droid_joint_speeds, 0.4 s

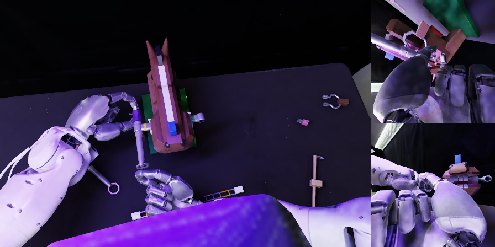R joints 51 -28 -10 86 46 29 12, 372 79 154, 45 46 76, 2 -86 51, 0, tips -41 -88 187, -40 -96 192, -27 -77 97, -7 -80 92, 12 -87 82. L joints 44 -39 34 76 -92 -10 10, 535 89 120, 16 -81 -56, 99 12 11, 19, tips -45 77 188, -43 109 193, -27 81 96, -7 82 90, 12 88 79. Camera 173 13 798, 42 -6 -91, -13 -99 0

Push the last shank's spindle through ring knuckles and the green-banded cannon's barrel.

[0.00, 0.00, 0.00, 0.00, 0.00, 0.00, 0.00, 1.00, 0.000, 0.000, 0.000, 0.000, 0.000, 0.000, 0.000, 0.000, 0.000, 0.000, 0.000, 0.000, 0.000, 0.000, 0.000, -0.04, -0.24, 0.08, 0.18, 0.11, 0.08, 0.03, 0.77, 0.000, 0.000, 0.000, 0.000, 0.000, 0.000, 0.000, 0.000, 0.000, 0.000, 0.000, 0.000, 0.000, 0.000, 0.000]
